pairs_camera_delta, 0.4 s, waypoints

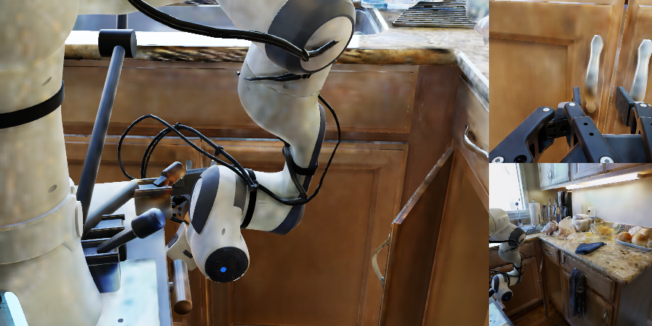R -108 61 1230, -23 -29 93, 97 -10 20, 40. Camera 323, 0 -88 -47

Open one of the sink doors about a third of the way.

position x=-13 y=-8 z=+46 rotation rx=-0.5 ry=-0.1 rz=-0.1 grip=-1
